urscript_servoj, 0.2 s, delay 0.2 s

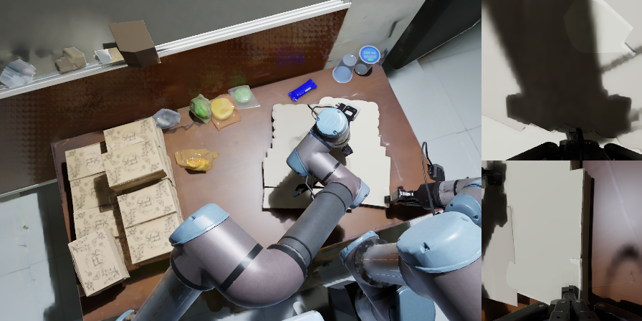R joints 16 -93 141 -110 -68 125, 281 -447 36, 24 53 -82, -34 -74 -58, 0. L joints 30 -41 72 -142 -98 20, 510 -377 37, 6 -39 -92, 99 16 0, 0. Camera 215 66 1146, 28 -9 -95, -30 -96 0
servoj([0.2708, -1.6265, 2.4606, -1.9200, -1.1863, 2.1886]) # right
rq_move(255) # right
servoj([0.5238, -0.7175, 1.2577, -2.4835, -1.7064, 0.3499]) # left
rq_move(255) # left

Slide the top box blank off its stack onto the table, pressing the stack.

servoj([0.5267, -0.7204, 1.2614, -2.4768, -1.7058, 0.3503]) # left
